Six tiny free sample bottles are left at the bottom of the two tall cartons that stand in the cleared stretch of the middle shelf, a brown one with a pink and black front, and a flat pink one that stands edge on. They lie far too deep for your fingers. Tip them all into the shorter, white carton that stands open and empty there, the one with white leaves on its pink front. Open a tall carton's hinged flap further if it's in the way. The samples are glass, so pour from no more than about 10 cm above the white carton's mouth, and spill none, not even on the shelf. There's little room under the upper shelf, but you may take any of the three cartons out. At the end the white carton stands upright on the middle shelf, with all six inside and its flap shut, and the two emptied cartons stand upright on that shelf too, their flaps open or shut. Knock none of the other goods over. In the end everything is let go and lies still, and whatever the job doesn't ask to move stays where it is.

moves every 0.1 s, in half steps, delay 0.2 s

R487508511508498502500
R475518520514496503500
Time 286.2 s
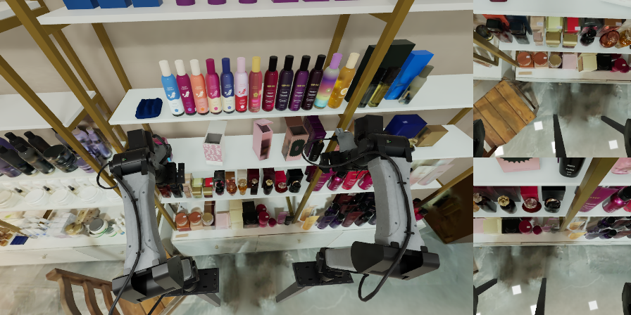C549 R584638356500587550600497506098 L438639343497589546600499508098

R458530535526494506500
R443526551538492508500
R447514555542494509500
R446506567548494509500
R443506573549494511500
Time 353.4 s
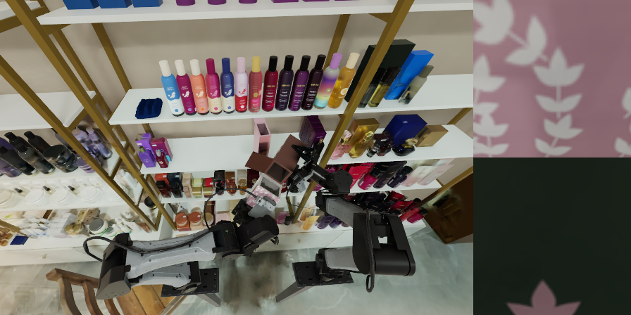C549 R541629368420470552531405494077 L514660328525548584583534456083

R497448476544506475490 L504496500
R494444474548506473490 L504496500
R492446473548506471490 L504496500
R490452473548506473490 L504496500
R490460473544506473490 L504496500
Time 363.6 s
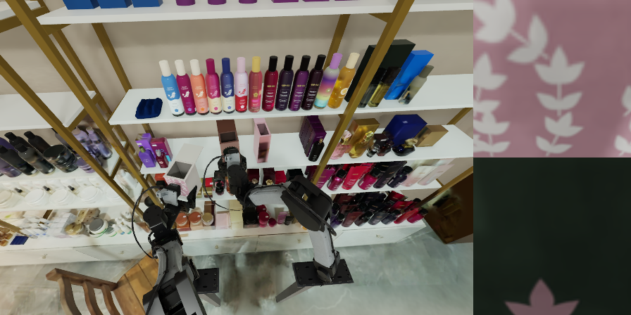C549 R488662398487504599599496514077 L447661353528503596596499472083

R500500570504510506490
R499512546502506504490
R498518528500504506490
R497518518502502506490
R499514514502502508490
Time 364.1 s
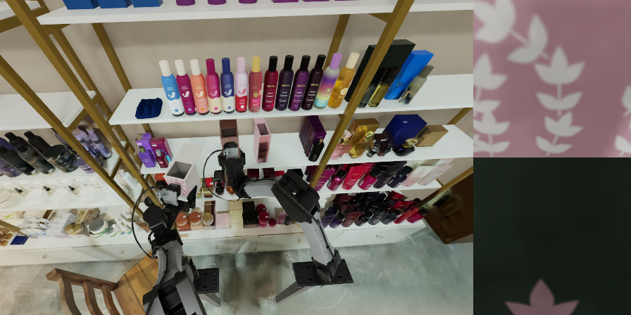C549 R488670409493506600600494508077 L447661353528503596596499472083

R499526514502500508490
R497542512498500504490
R497548512
R497556510492498496490
R497554510490496493490
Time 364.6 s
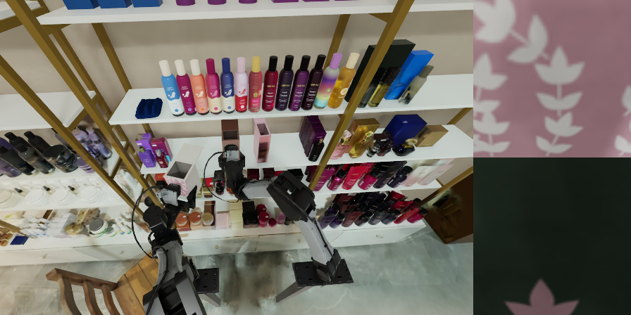C549 R488671410494502600600501506077 L447661353528502596596499472083

R498554508489496491490
R498556508487496491522
R498556508487496491522
R498554508487496489516
R498556508487496487500
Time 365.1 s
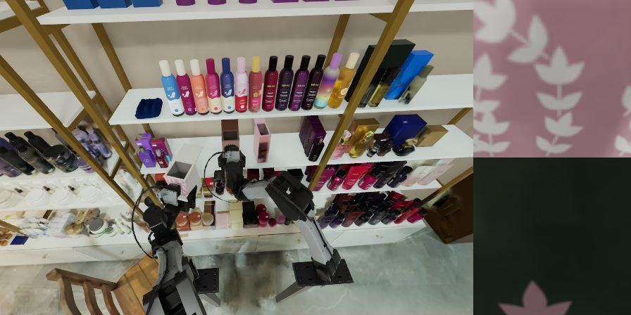C549 R488671410495501600600504505097 L447661353528502596596499472083

R500552508487496487500
R500540506489498489500
R500516494495498492500
R499496482500500496500
R501478458506500498500
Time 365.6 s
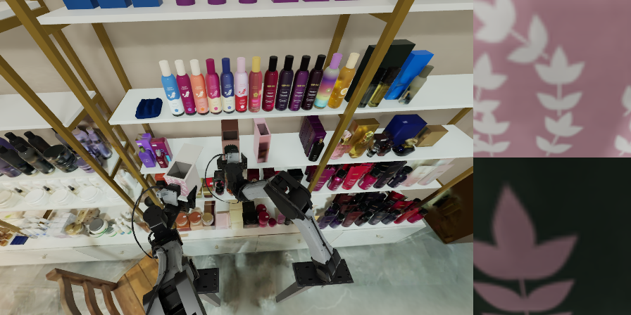C549 R489677411494505600600500506098 L447661353528502596596499472083

R506468436508500498500
R507460412510500499500
R508442402512502503500
R511436415514504507500
R517432417512502507460 L502502502498502500490
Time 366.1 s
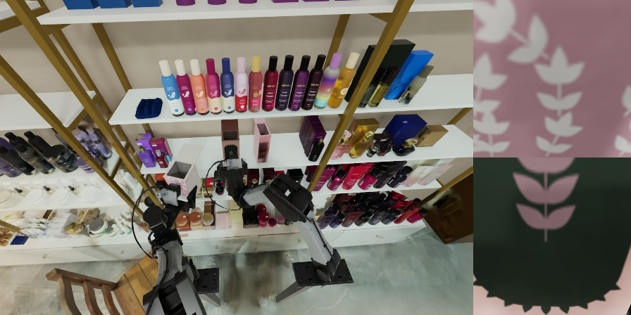C549 R488681400491507599599496509098 L447661353528502596596499472083

R521434417508498504460 L506502502
R521432423502488502460 L514502505498508500490
R514426433498478500460 L520500505500510500490
R509428446490468497460 L526498508500514500490
R503438454485458491470 L529498510500516500490
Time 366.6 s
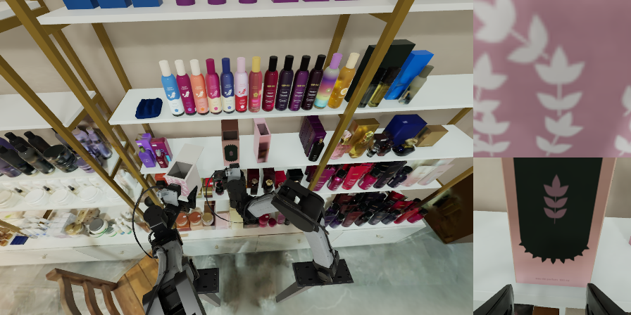C549 R490673386486506599599496514030 L448662353529503596596498471083

R499452458481452489486 L533494510502518500490
R499466458477450485500 L535488510504520502490
R501476456475448482500 L535482512506520504490
R497482452473446480500 L535478512508522504490
R497480450473446480500 L533472514510522505490
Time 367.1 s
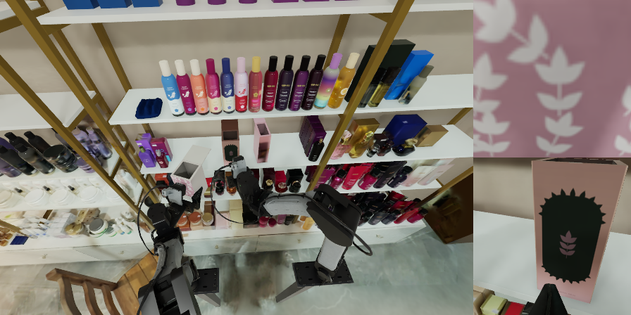C549 R489660380464514592593496537000 L453665354537506593593495464083

R495474448475446480500 L533466514512522505490
R493466449479448485500 L531462514514520505490
R493462451483452487500 L529462514516518505490
R495468454487458489500 L525464512514516505490
R496478462491468491500 L517466511512514505490
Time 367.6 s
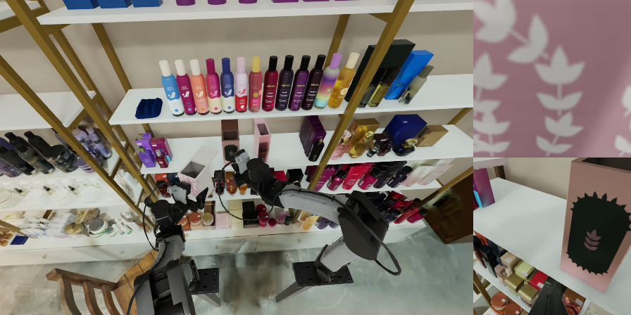C549 R489656373439533573576497565000 L459666355547507588588494454083

R500478466494474494500 L515466511512512505490
R502472470496476494500 L513468511512512505490
R504460472498476496500 L515472511510512505490
R504452474500478498500 L517474509510512503490
R504452472500478498500 L517472509510512503490
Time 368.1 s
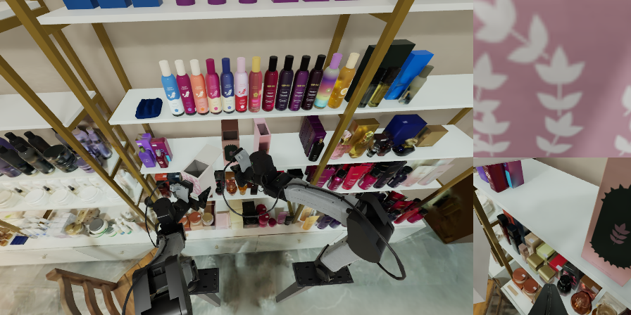C549 R488656369432542560566499575000 L462665355550506586586495450083

R504458474500480500500 L515472509510510503490
R503464478502486500500 L509472509510508505490
R505470480506490500500 L505472510510506505490
R505472484506494502500 L503472510510506503490
R505470486508494502500 L503474508510506503490
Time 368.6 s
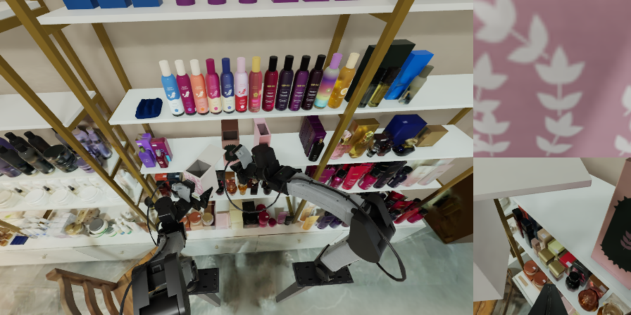C549 R488654367427546551558502581000 L464665355553505585585495447083

R505466488510496505500 L503476508508506502490
R504470492508498502500 L504478506508504502490
R502480496506498502500 L504482504506504502490
R500496498 L502494500
R498502500
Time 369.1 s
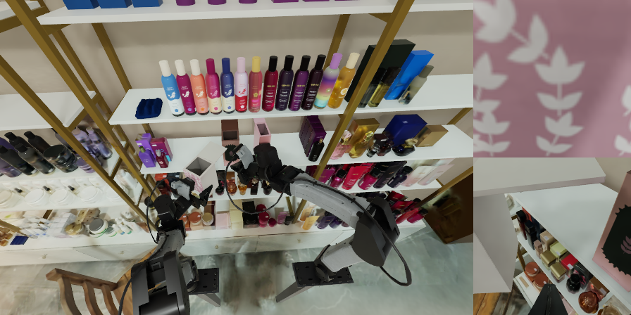C549 R489649365426543551557500583000 L464661357555503584584498445083

L500506500
L498506502
L498504502
L498504502
hold
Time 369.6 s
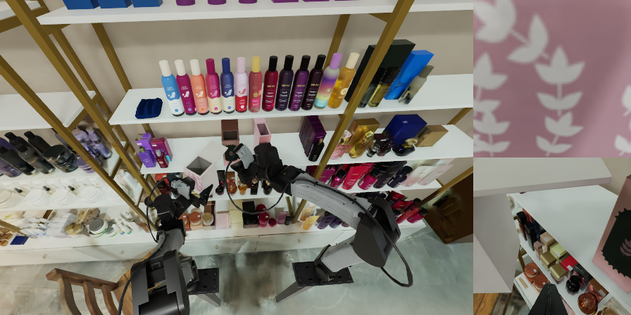C549 R489649365425543551556499583000 L464661357556502583583499444083

hold
R488502507
R475500514
R452500529
R435502540
R436492536
R448478533
R475450522498506498500
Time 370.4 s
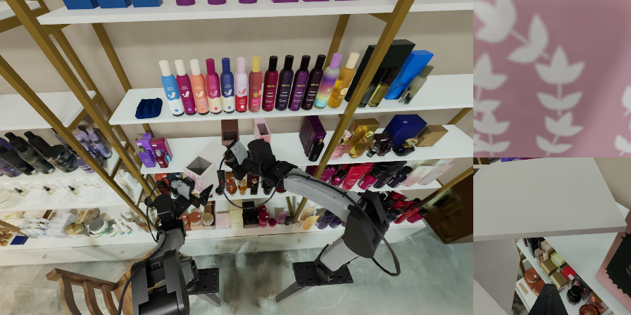C549 R480647370424542550554499584000 L464661357556503583583498444083

R491430513496506498500
R492432496494504496500
R485438481492504496500
R473464458491504491500
R461486444487504489500
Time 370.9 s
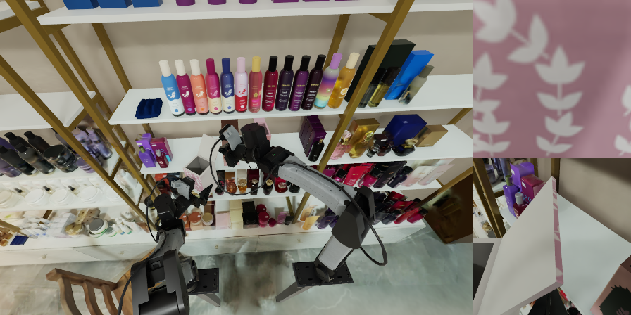C549 R476627372423537552555497583000 L464662357555503583584498445083

R456514435487504489500
R454532437489506489500
R472542462489508489500
R476552470491510491500
R478562473492510494500
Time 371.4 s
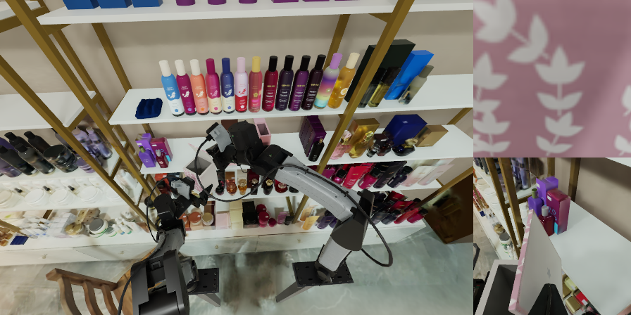C549 R467622357422539549552498585000 L464662357555503583583498445083

R481578477494510494500
R483578479496508496500
R493556492500508500500
R498534500502508506500
R500526498500506504500 L500494500
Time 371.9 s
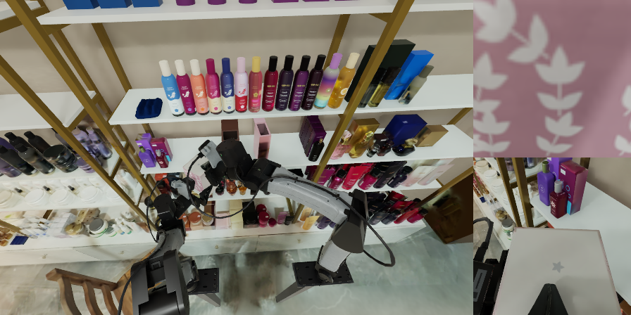C549 R463635352425545548553499584000 L464662357556504583583497445083

R502524498 L500494500
R506512494496504496500 L500492500
R513498491496504496500 L500492500
R523472483496504496500 L500494500
R533446478496504496500 L500494500
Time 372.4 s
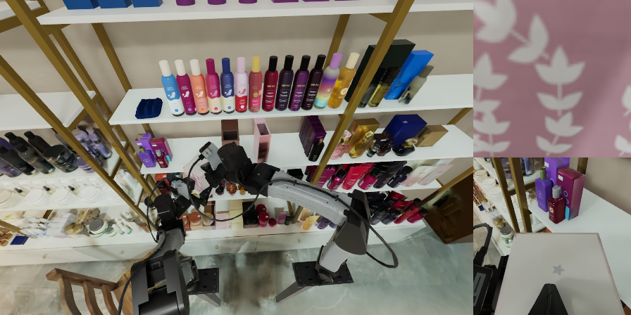C549 R463635353424541550555499584000 L464663357556504583583496445083

R529450480498504496500 L498496500
R523462485
R517488491 L498504500
R510506497496504496500 L498504500
R508506498496504496500 L498506500
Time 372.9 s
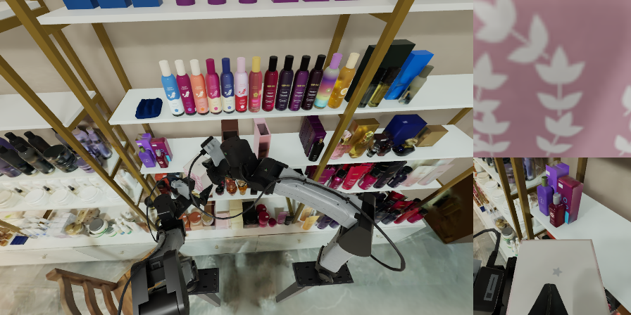C549 R466627350424541550555499584000 L464661357556502583583499444083

R506502498 L498504500
R504498498 L500504500
R502496500 L500504500
R500494500 L500504500
R500494500 L498504500
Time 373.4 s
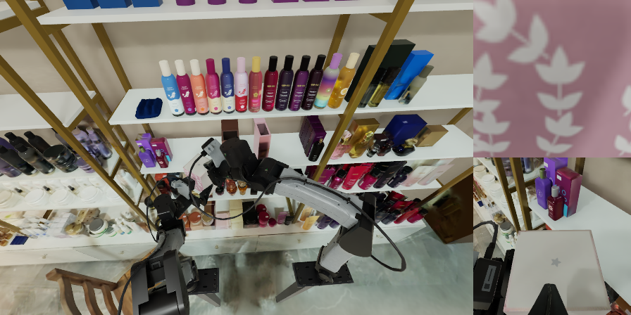C549 R467629350426544550556499583000 L464661357556502583583499444083

R500496500 L500504500
hold
hold
hold
hold
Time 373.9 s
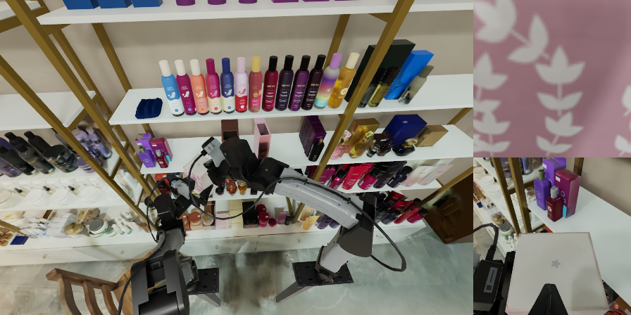C549 R467628350426544551556499583000 L464662357556503583583498444083

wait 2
R521498491 L495498510502490500490
R543494485 L489498519502482500490
R570492474 L482496533500472500490
R584494471 L473494542502462500490
R580500475 L469494544502460500490
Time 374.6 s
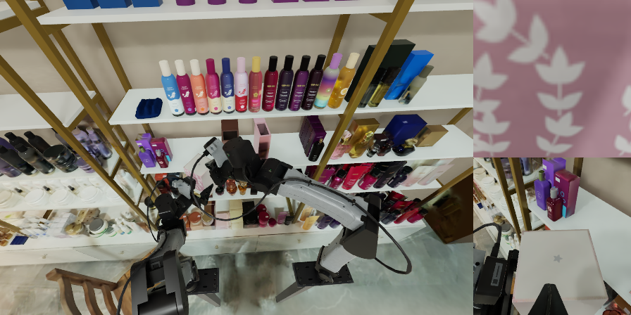C549 R471626347425542551556499583000 L464662358553503585585498447083

R563512484 L463492554502452500490
R545524487496498494500 L454492563500444500490
R524534493497498492500 L450492571502438500490
R510536497497496490500 L444490571502434500490
R504530502497496492500 L441486575506436502490
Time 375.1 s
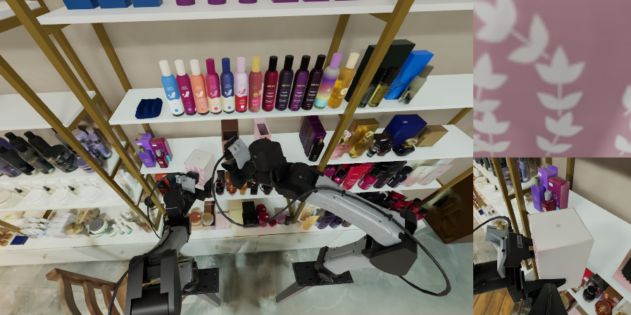C549 R484621343425539553558500582000 L462662367532506595595498468083

R502528504497498492500 L441478577508440502490
R502526504496498494500 L445470585512450503490
R500526504498498494500 L451464587516458501490
R500524502498498494500 L460462590518468501490
R498518502 L470460590520478501490
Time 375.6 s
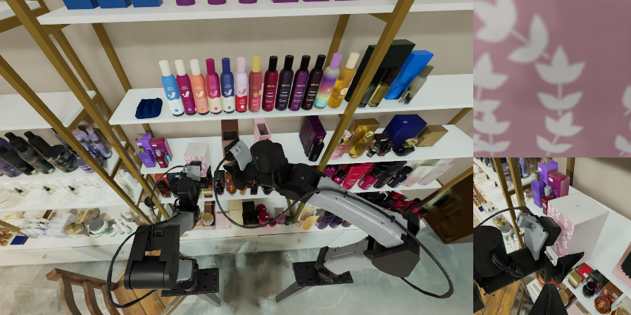C549 R485623343425541552557500582000 L456666381505513599600500495083

R498508502 L482456569522486501490
R498504502 L486460567522492499490
R498504502 L488464571522494499490
R498504502 L490476571520496499490
R498504502 L492488562518496499490
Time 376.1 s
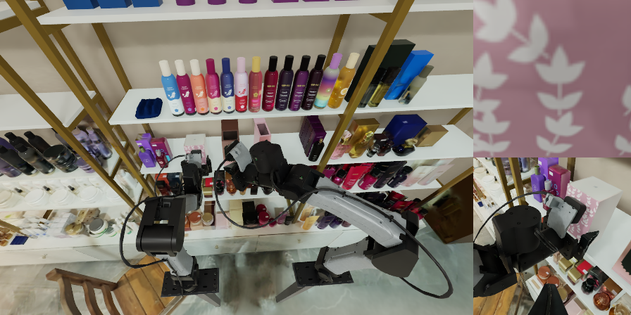C549 R485625343425542551556499583000 L452668398495514599600501505083

R498504500 L492500536516496501490
R498504502 L493508520516496501490
R498504502 L491512509516496499490
L492512507516496499490
L492526503512496499490
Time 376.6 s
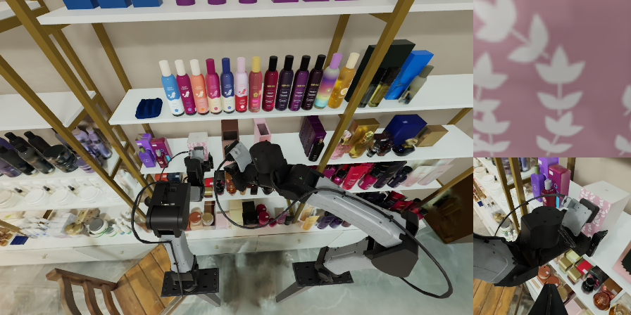C549 R485625343426543551556499583000 L452674406495515599600501505083

L492542500508496498490
L492550496
L492556494498496498490
L493554490492496498490
L493554488490496497490
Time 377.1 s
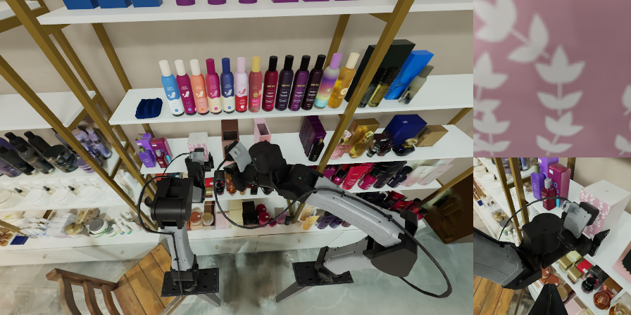C549 R485625343426543551556499583000 L452675408494506600600501506083

L493554488488496497516
L493552488488496497516
L493554488486496499512
L493576488478498499500
L493584488474498498500
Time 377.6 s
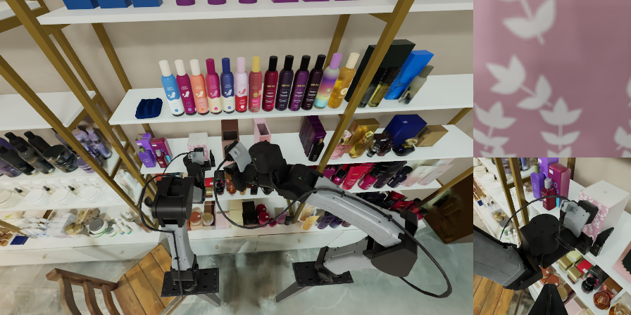C549 R485625343426543551556499583000 L452671408494498600600500506097

L495584488474498500500
L495564482478498501500
L495532478488498501500
L498498460498500502500
L501472444506500500500
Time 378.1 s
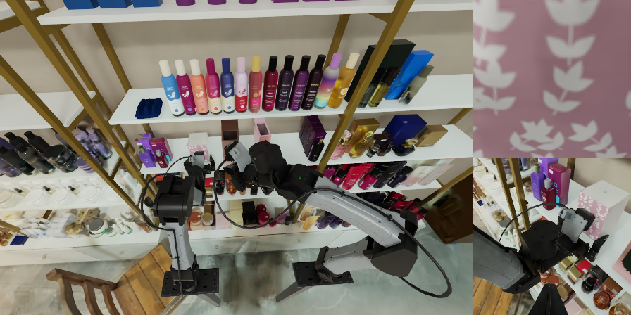C549 R485625343426543551556499583000 L451681405493508599600500507097

L505460426510500501500
L507452424512500501500
L508446432516500501500
L507448458516500501500
L510452467516502501500
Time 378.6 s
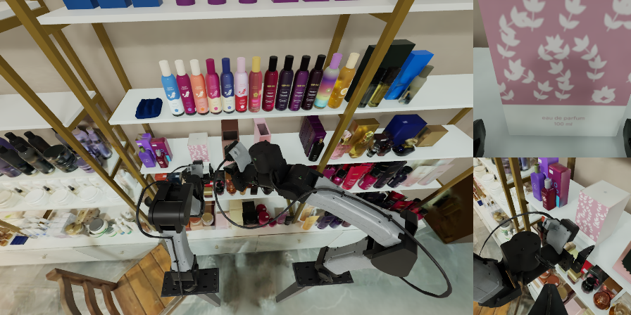C549 R485625343426543551556499583000 L450682392492511599600501508097

L510458471514502501500
L510462465512502501500
L510460471512502501500
L509460477512502501500
L509464479512502501500
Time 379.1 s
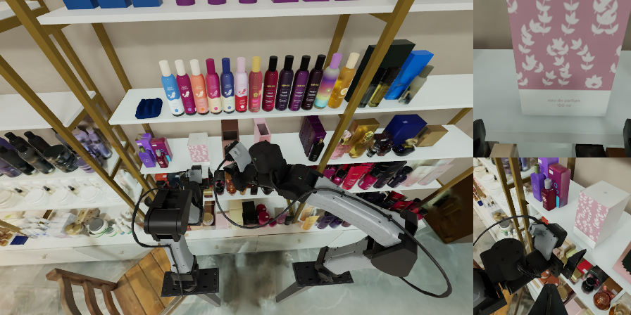C549 R485625343426543551556499583000 L451680386492509599600500508097

L509466479510502501500
L509468479510502501500
L509466481510502501500
L509468487510502501500
L508472493510502501500
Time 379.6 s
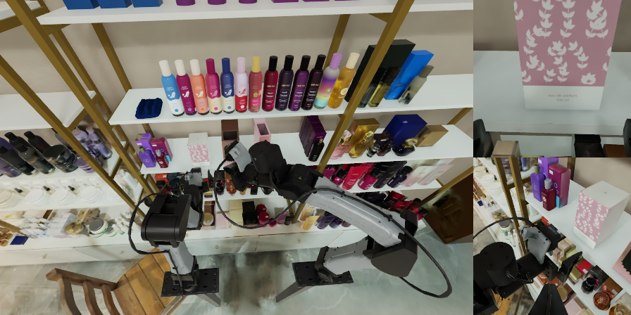C549 R485625343426543551556499583000 L451678381491508599600500509097

L508472497510502501500
L508472497508502500500
L508474497508504500500
L508476497508504502500
L508480497506502502500
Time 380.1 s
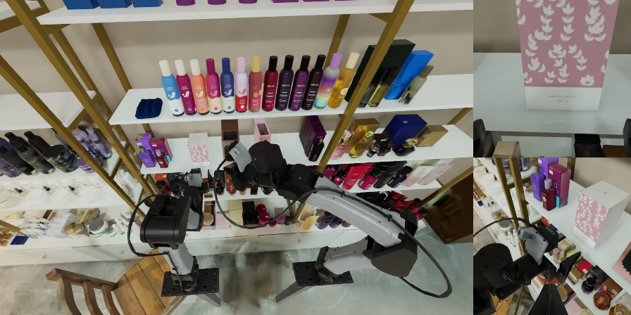C549 R485625343426543551556499583000 L451677381491506599600500509097

L508488498
L506492498
hold
hold
hold
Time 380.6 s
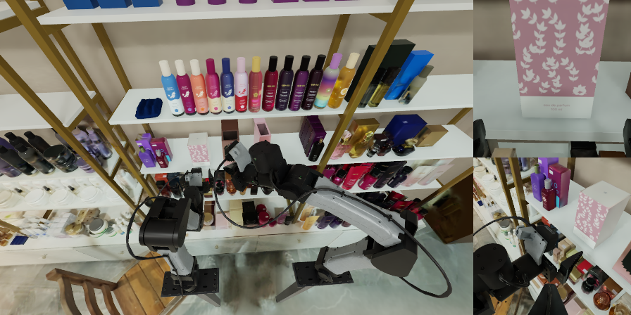C549 R485625343426543551556499583000 L453675380493504600600500507097

R500500500500500500540
R500500500500500500540
R500500500500500500540
R500500500500500500540
R500500500500500500540
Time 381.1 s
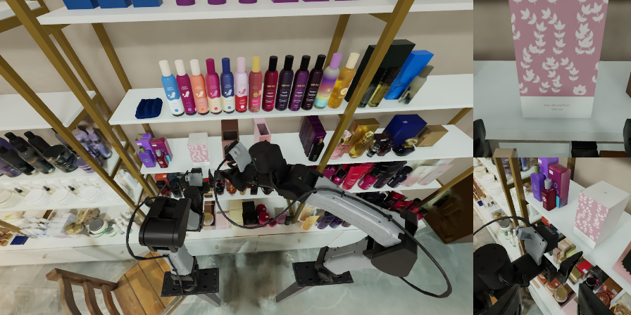C549 R485625343426543551556499583043 L453675380493504600600501507097

R500500500500500500533
R500500498500500500516
R500500500500500500507
hold
hold
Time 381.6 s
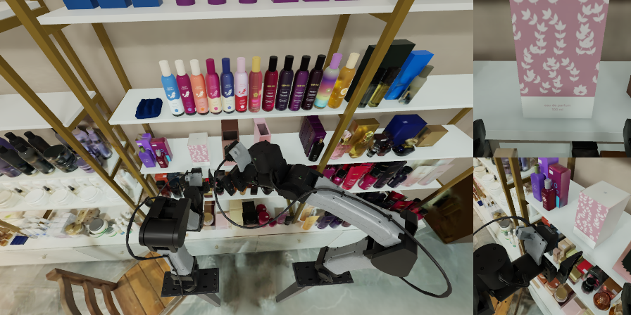C549 R485625343426543551556499583098 L452675380492504600600501508097

hold
hold
hold
hold
hold
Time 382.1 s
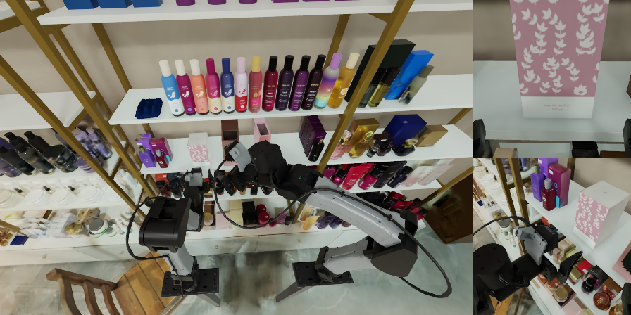C549 R485625343426543551556499583098 L452675380492504600600501508097

hold
hold
hold
hold
hold
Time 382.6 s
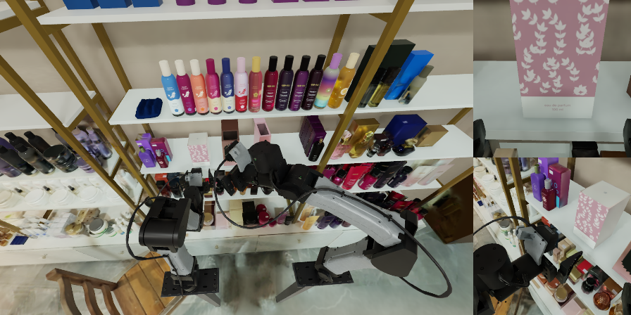C549 R485625343426543551556499583098 L452675380492504600600501508097

hold
hold
hold
hold
hold
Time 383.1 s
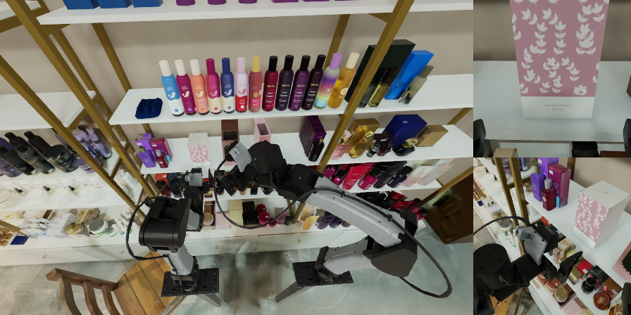C549 R485625343426543551556499583098 L452675380492504600600501508097

done
